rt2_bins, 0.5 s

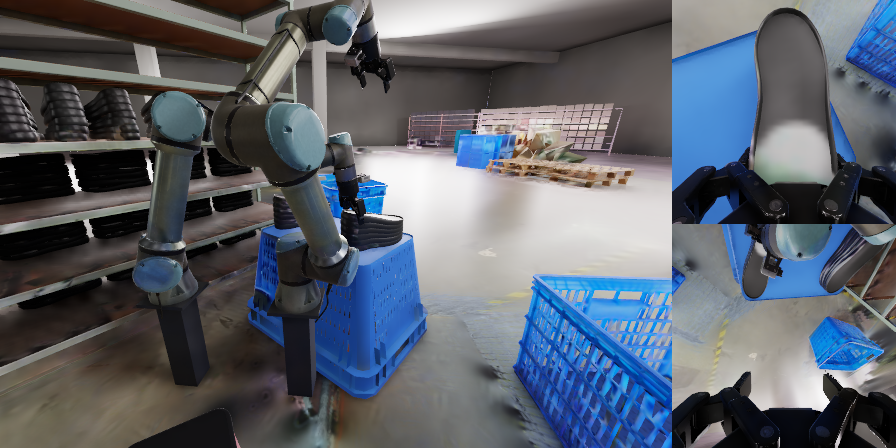R 254 -461 1052, 65 -23 -72, 52 83 20, 87. L 220 -401 591, 12 -19 -97, -83 -55 1, 87. Camera -783 -431 920, 94 10 -32, 10 -99 -1

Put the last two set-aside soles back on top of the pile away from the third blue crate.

0 128 128 128 128 128 128 0 133 185 191 131 130 150 0
